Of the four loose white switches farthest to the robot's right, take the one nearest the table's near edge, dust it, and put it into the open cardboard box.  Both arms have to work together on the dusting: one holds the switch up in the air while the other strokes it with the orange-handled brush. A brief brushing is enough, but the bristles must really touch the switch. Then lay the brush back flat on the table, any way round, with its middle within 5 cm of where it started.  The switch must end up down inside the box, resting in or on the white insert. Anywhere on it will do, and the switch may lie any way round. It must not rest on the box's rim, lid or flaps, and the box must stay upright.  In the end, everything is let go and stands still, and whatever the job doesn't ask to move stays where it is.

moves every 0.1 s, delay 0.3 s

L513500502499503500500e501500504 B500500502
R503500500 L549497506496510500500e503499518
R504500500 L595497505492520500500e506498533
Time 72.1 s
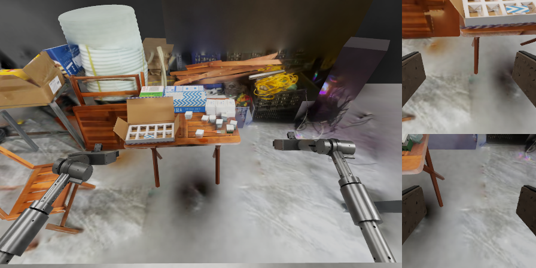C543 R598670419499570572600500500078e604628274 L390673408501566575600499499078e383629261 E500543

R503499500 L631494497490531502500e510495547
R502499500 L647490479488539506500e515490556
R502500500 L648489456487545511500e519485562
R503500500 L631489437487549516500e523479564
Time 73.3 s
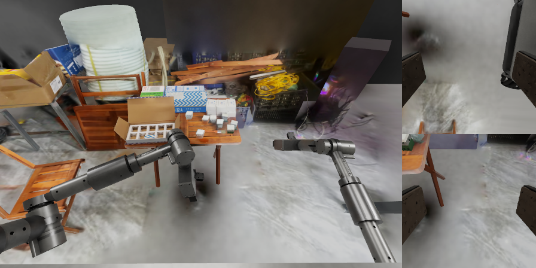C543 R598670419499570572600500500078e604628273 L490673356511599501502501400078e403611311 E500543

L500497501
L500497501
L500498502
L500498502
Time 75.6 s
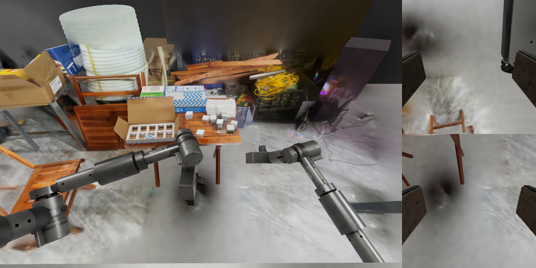C543 R559678397493580559600506503078e603629271 L490672353504600499494500400078e406608315 E500543

R455509438496501497500e499502497
R464507440497502497500e499501498
R472505446498502497500e499501498
R480504452499502497500e500501498
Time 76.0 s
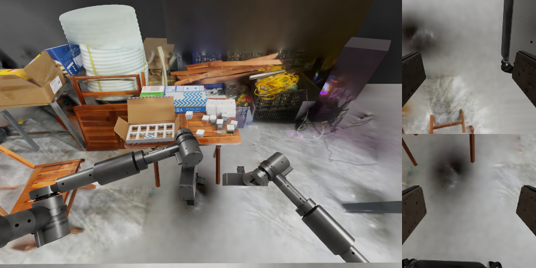C543 R535683371496586551600504501078e602629269 L489672353504600499494500400078e406608315 E500543

R485503462e501501498
R490502472500501499500e501501499
R495501484e500500500
R498500495e500500500
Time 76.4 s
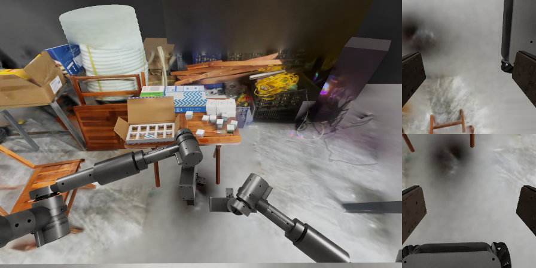C543 R524685349501587549600501497078e601630268 L489672353504600499494500400078e406608315 E500543

hold
hold
hold
hold
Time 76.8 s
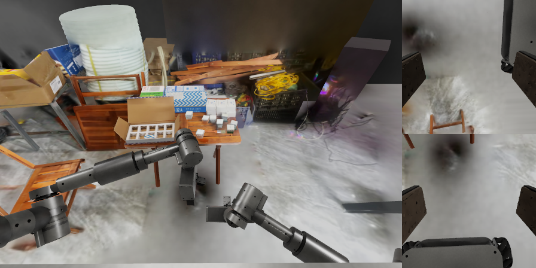C543 R522686343502587549600500496078e601630268 L489672353504600499494500400078e406608315 E500543

B505499500
B510499500
B514498500
B517497500
B518496500
B519496500
B519496500
B519496500
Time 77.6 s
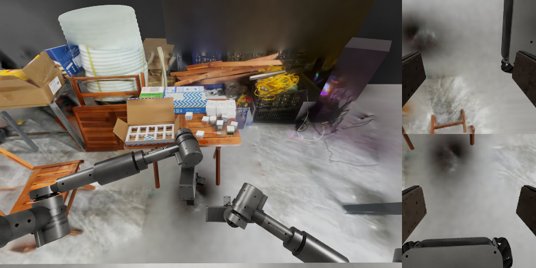C543 R524686334502587549600500496078e604630259 L492672344504600499494500400078e408608305 E500543

B519496500
B519496500
B518496500
B518497500
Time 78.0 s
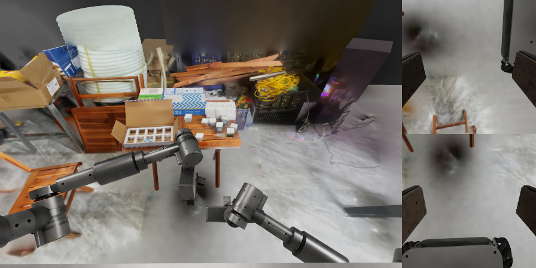C543 R524685335502587549600500497078e604629261 L491671345504600499495500400078e407607306 E500543

B518497500
B519497500
B519496500
B519496500
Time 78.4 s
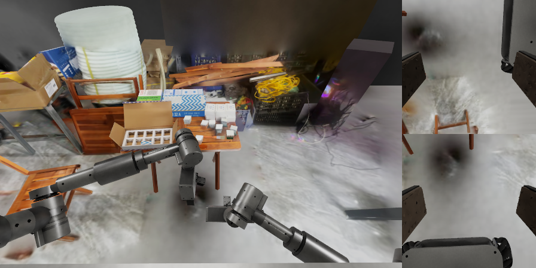C543 R523683337502587549600500496078e602627262 L490669347504600499494500400078e406605309 E500543

B519496500
B518496500
B518496500
B518496500
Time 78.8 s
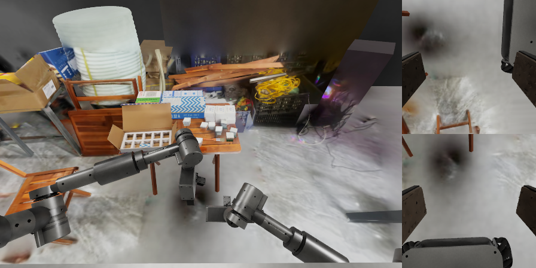C543 R524684337502587549600500497078e604629263 L491670347504600499494500400078e408606308 E500543

B519496500
B519497500
B519497500
B519497500
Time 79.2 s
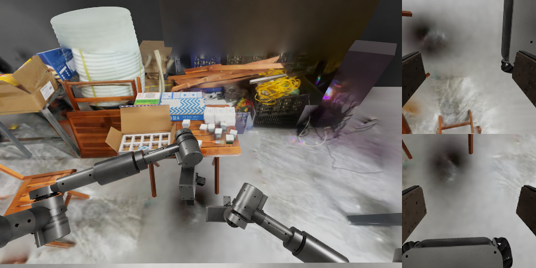C543 R523684338502587549600500497078e603628264 L490670348504600499494500400078e406605309 E500543

B518496500
B518496500
B518496500
B519496500
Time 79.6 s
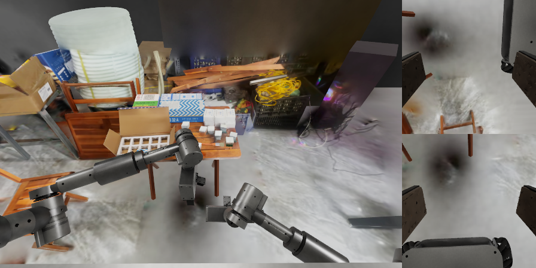C543 R526687337501587549600500498078e606631264 L493673347504600499495500400078e410608307 E500543

B519496500
B519496500
B519496500
B518496500
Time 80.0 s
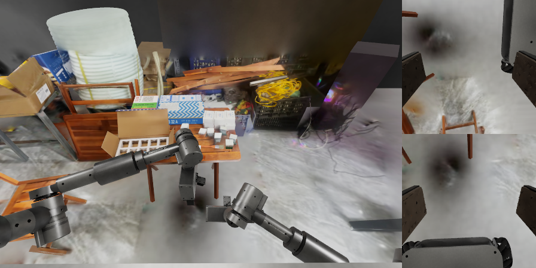C543 R522683340502587549600500497078e602627266 L489669350504600499495500400078e406605311 E500543

B518496500
B518497500
B519497500
B519497500
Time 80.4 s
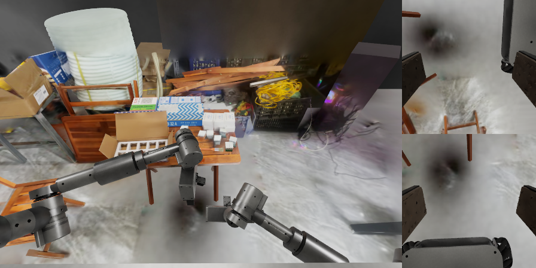C543 R524686335502587549600500497078e605630261 L491672344504600499495500400078e408608305 E500543

B519496500
B519496501
B518496500
B518496500
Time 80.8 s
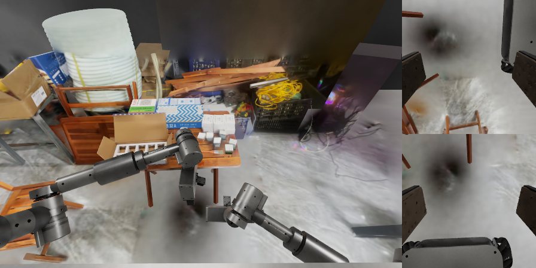C543 R524684337502587549600500497078e604628263 L491670346504600499495500400078e408606307 E500543

B518496500
B519496500
B519496500
B519496500
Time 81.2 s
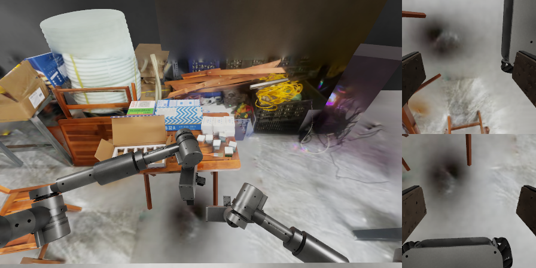C544 R523686333502587549600500496078e603631259 L491672343504600499494500400078e407608305 E500543

B519496500
B519496500
B519497500
B518497500
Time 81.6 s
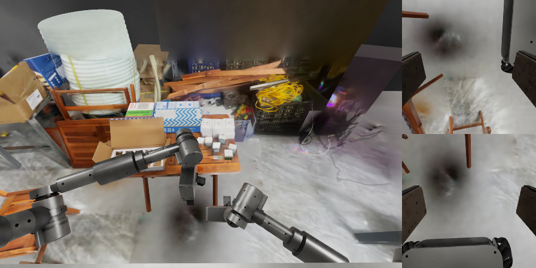C543 R525685337502587549600500497078e606629263 L493671347504600499495500400078e409607308 E500543

B518497500
B518496500
B519496500
B519496500
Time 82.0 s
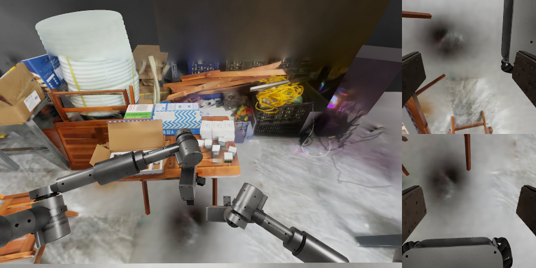C543 R525685333502587549600500496078e605629259 L492671343504600499494500400078e409607305 E500543

B519496500
B519496500
B518496500
B518496500
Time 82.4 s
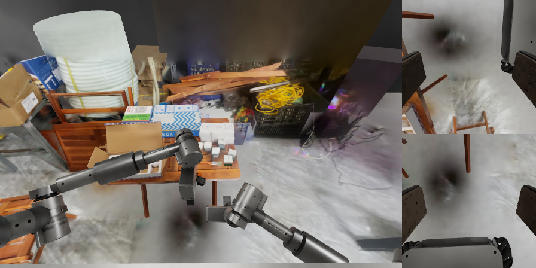C543 R526685339502587549600500497078e606630265 L493671349504600499495500400078e410607310 E500543

B518496500
B518497500
B519497500
B519497500
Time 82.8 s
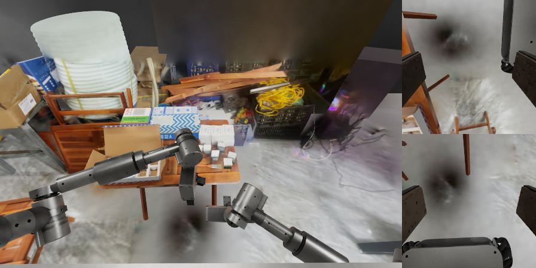C544 R520686334502587549600500496078e600631260 L488673344504600499494500400078e404608306 E500543

B519496500
B519496500
B519496500
B518496500
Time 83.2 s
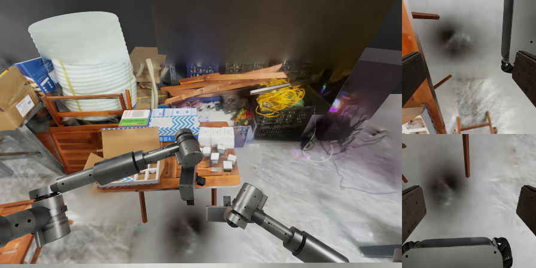C543 R525681333501587549600500498078e607625260 L493667342504600500496500400078e410602302 E500543

B518496500
B518496500
B519496500
B519496500
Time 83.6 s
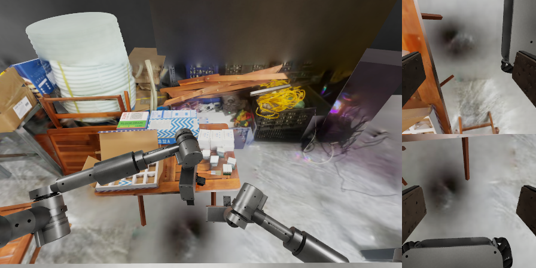C543 R524684340502587549600500497078e605629265 L492670349504600499494500400078e408606311 E500543

B519496500
B519496500
B518497500
B518497500
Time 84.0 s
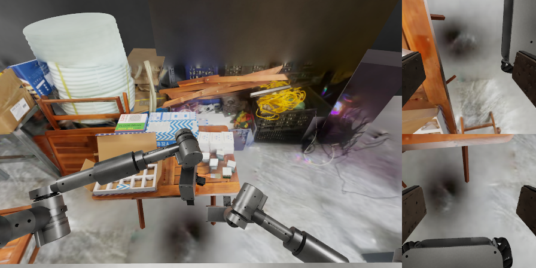C543 R525687335502587549600500497078e605632261 L492674345504600499494500400078e409609306 E500543

B518497500
B519496500
B519496500
B519496500
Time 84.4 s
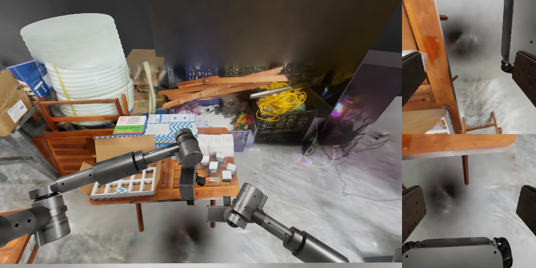C543 R525684338501587549600500497078e606629265 L492670348504600499495500400078e409606309 E500543

B519496500
B518496500
B518496500
B518496500
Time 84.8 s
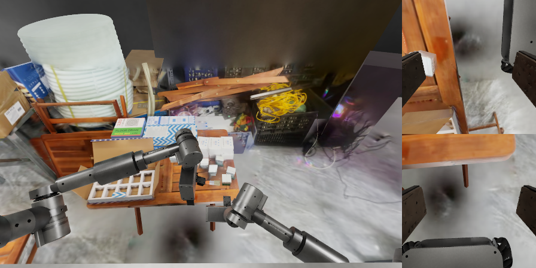C543 R522683337503587549600500495078e601628261 L490669347504600499493500400078e406605310 E500543

B519496500
B519497500
B519497500
B519497500
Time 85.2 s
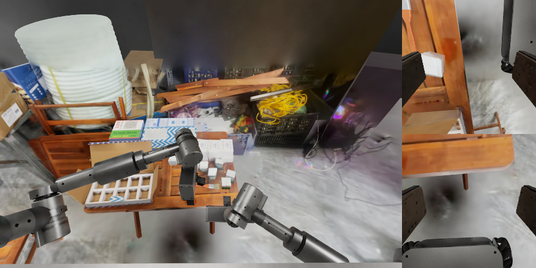C543 R523685336502587549600500497078e603629262 L490671346504600499494500400078e407606307 E500543

B518496500
B518496500
B518496500
B519496500
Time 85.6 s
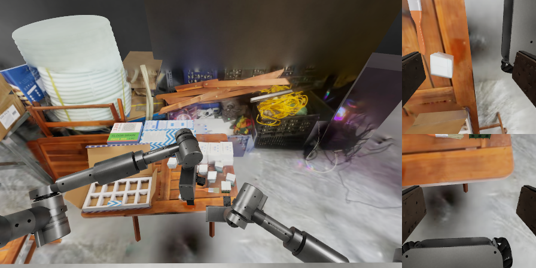C543 R524684338502587549600500497078e604628263 L491670347504600499495500400078e407606309 E500543

B519496500
B519496500
B519496500
B519496500
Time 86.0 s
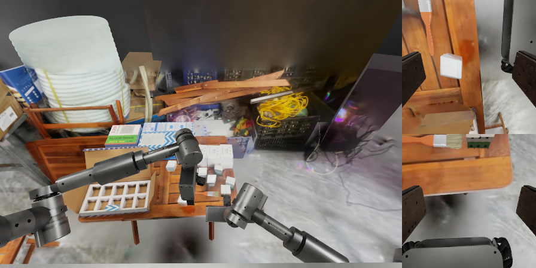C543 R523684339502587549600500496078e602629264 L490671349504600499494500400078e406606311 E500543

B518496500
B518496500
B518497500
B518497500
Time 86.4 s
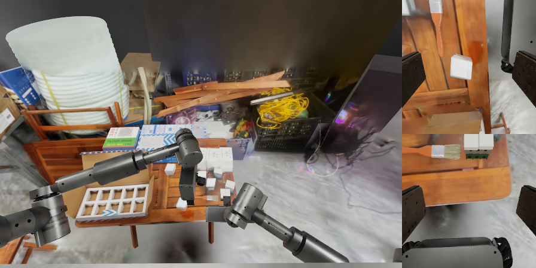C543 R522684339502587549600500496078e602628264 L490670349504600499494500400078e406606311 E500543

B519497500
B519496500
B519496501
B519496500
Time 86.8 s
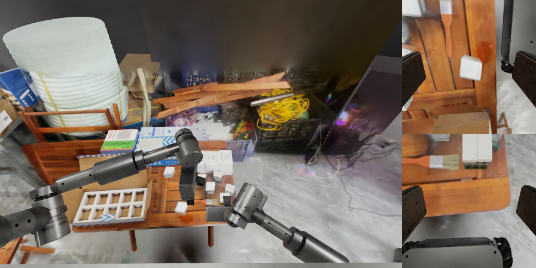C542 R524685336502587549600500497078e604630262 L491672346504600499495500400078e407607307 E500543

B519496500
B518496500
B518496500
B518496500
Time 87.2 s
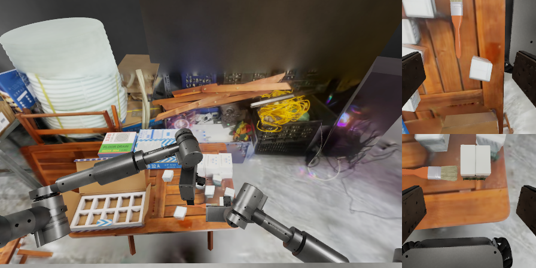C543 R523683338502587549600500496078e602627263 L490669348504600499494500400078e406605310 E500543

B519497500
B519497500
B514497500
B509498500
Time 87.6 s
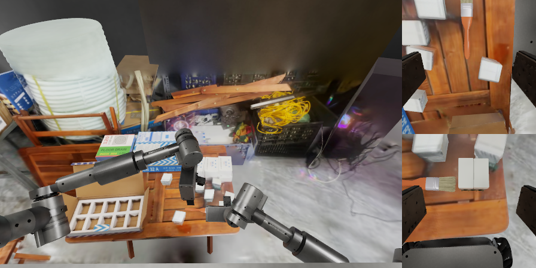C542 R522681343502587549600500497078e603625269 L490667353504600499495500400078e406603314 E500543

hold
hold
hold
hold
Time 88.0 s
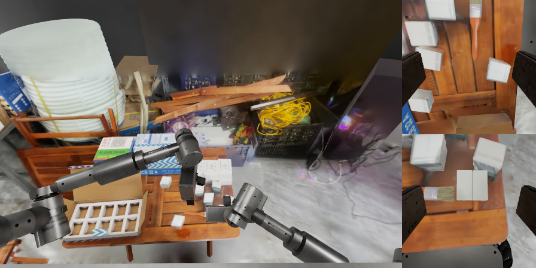C543 R524682338502587549600500497078e604626264 L491668347504600499495500400078e408604308 E500543

R501506501501500500494 L500500499500500500494
R501512502501500500494 L500500498500500500494
R501513503500500500490 L500500498500500500491
R501513504500500500491 L500500497500500500492
R501513503 L500500498
R501513504 L500500498500500500488
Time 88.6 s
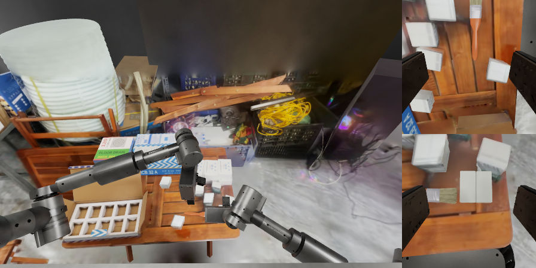C543 R523684338501587550600501497069e604626264 L491668347504600500494500400069e407604308 E500543

R501512506 L500500498500500500494
R501512506 L500500498500500500495
R500512506 L500500498500500500493
R500512507 L500500498
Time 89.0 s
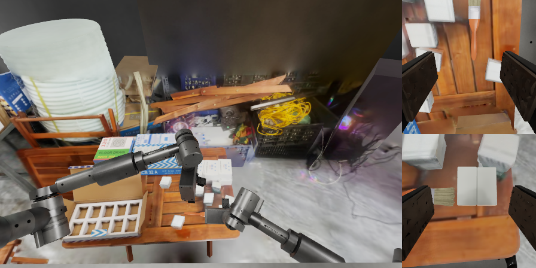C543 R523690340501587550600501497064e604626264 L491667346504600500494500400056e407604308 E500543

R500507504
R500507504 L500500497500500500494
R501511506 L500499495500500500494
R501508505 L500500496500499501489
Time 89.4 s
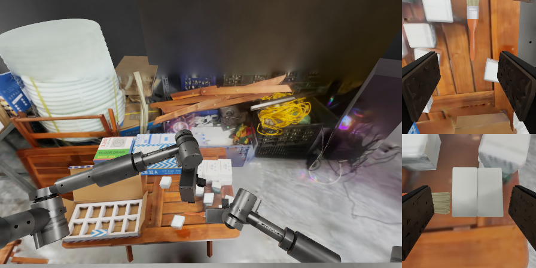C543 R523695342501587550600500497064e604626265 L491667346504600500494500400050e407604308 E500543

R500502502500500500494 L500500499500499501490
R499500500500500500494
R500500500500500500488
R500500500500500500488
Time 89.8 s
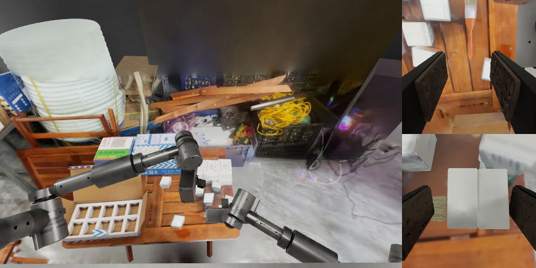C543 R523698344501587550600500497062e603626266 L491667344504600500495500400036e407605307 E500543

R500500500500500500488
R500500500500500500488
R500500500500500500488
R500500500500500500494
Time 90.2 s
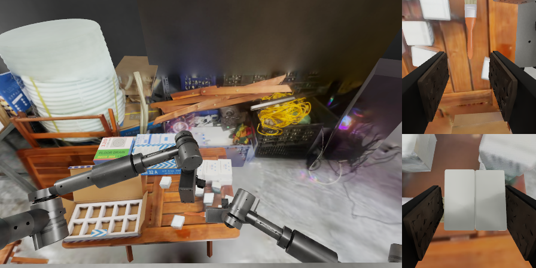C543 R523698344501587550600500497045e603626266 L491667344503600500495500400035e407605307 E500543

R500500500500500500494
R500494499500500500494
R500488498500500500504
R500487498
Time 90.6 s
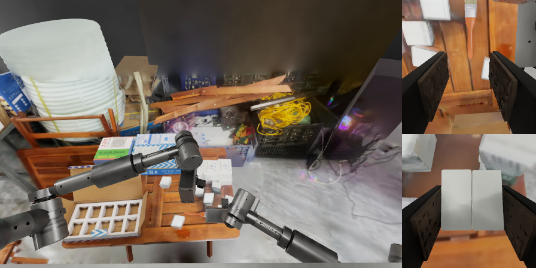C543 R523698344501587550600500497042e603626266 L491667344503600500495500400035e407605307 E500543

R500487498
R500487498
R501486498501498500500
R501486498501496501500
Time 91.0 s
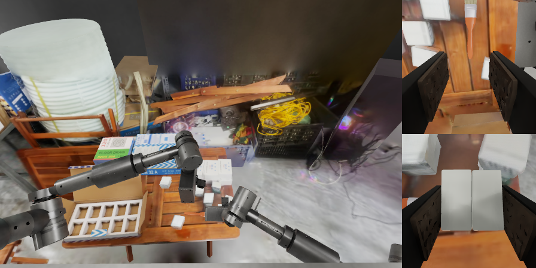C543 R523693343501587550600501497042e604626266 L491667344503600500495500400035e407605307 E500543

R502487499501495501500
R502487499502495501500
R501491499501496501500
R502493500502491502500 L502504500
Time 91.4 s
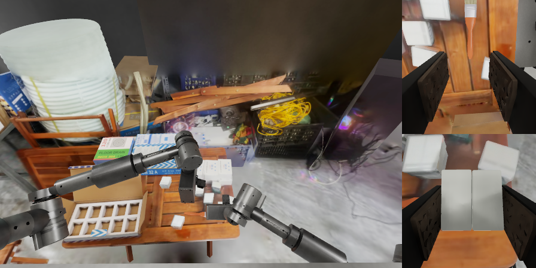C543 R523687343498586551600502501042e606626266 L491667344503600500495500400035e407605307 E500543

R503491501504485504500 L504507499
R505493501505484504500 L505507499
R506495501505484504500 L505507500
R506496501505483504500 L505508500
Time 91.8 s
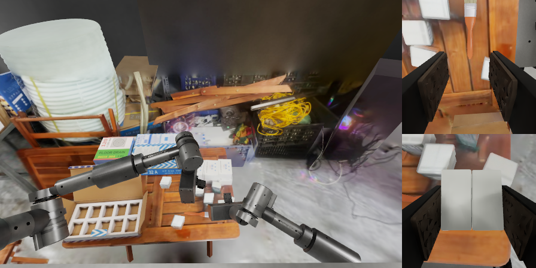C543 R523682343486584553598506517042e616624266 L491668344503600500495500400035e408605307 E500543

R506496502505483504500 L505509500
R505496502505484504500 L506509500
R505497502505484504500 L507509499
R506497502504483504500 L507510499
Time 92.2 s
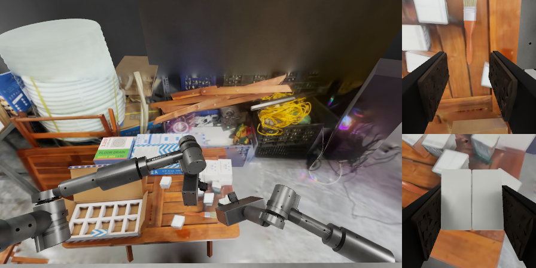C543 R525680343469579554592510539042e632620268 L493672344503600500496500400035e409605306 E500543

R506497502504483504500 L507510500
R506497503505484503500 L508511500
R504496502505485503500 L508511499
R503498502503491502500 L505507499
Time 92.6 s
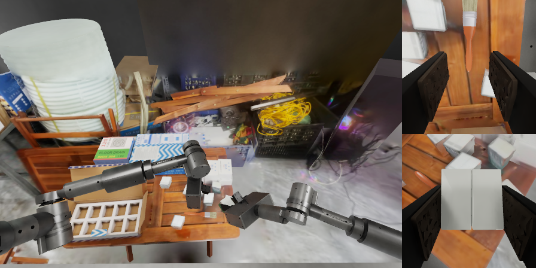C543 R526679343450572548578512562042e647611274 L496676344503600500496500400035e412605306 E500543

R504498502503491502500 L505507500
R503497501504486504500 L507510500
R504498502502490502500 L505507499
R504498503503491502500 L504507500
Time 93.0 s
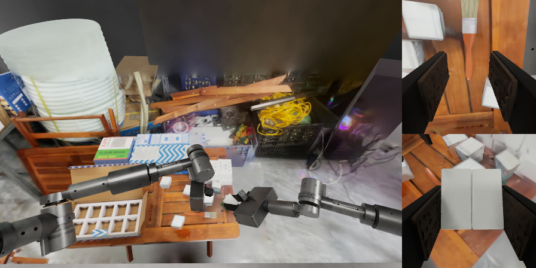C543 R527678344439567542564511576042e657600284 L498680344503600499496500400035e414605305 E500543

R502497502504488503500e505470532 L506509500
R504499502503490502500e501470532 L505507499
R503497503502492503500 L505506500
R502497502503491502500 L505507500
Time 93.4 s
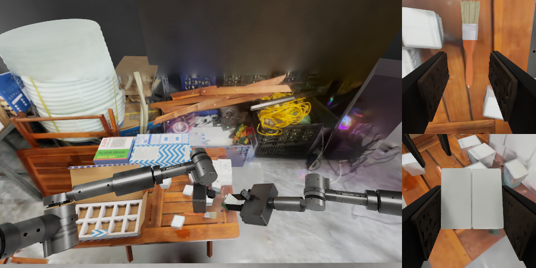C543 R528677344429562533549510587042e661589296 L500684343503600500496500400035e417605305 E500543

R502498501501491503500 L505506500
R503500502499492504500 L504508500
R503496502499492504500e500542442 L503507500e502495500
R502493501500492505500e496536446 L502506500e501491500
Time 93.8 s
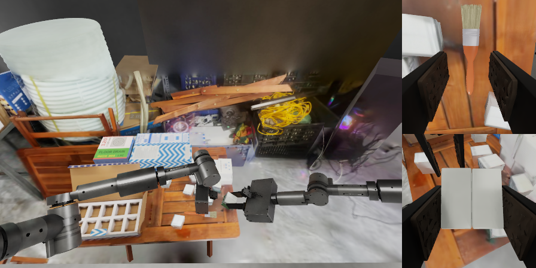C544 R528677340424559529539505592042e661586294 L502689340503600500493500400035e418608303 E500543

R502495498500494505500e495523465 L502503500
R502500499500495503500 L503503500
R501499500500495502500 L502503500
R501498500500496501500 L502503500
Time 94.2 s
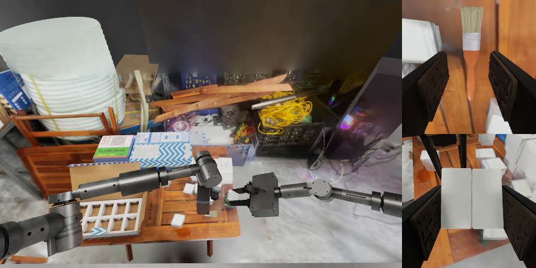C544 R529677343420556519526504597042e662598285 L503692342503600500495500400035e419609303 E500543

R501499499501497501500 L501501500
R500499500501497501500 L501502500
R501499500501496501500 L501503500
R501498500502495501500 L500503500
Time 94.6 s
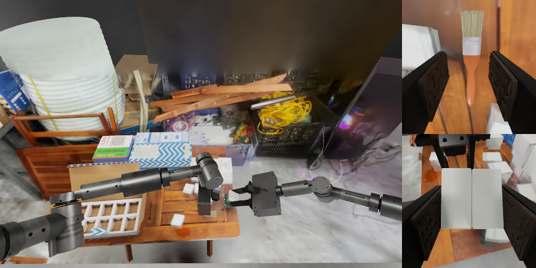C544 R529676343417554514519504598042e660601281 L503693342503600500495500400035e420609303 E500543

R501498500501495501500 L500503500
R501498500501495502500 L500504500
R501498501501495502500 L500504500e498496504
R500498500501496501500 L501503500e498496504
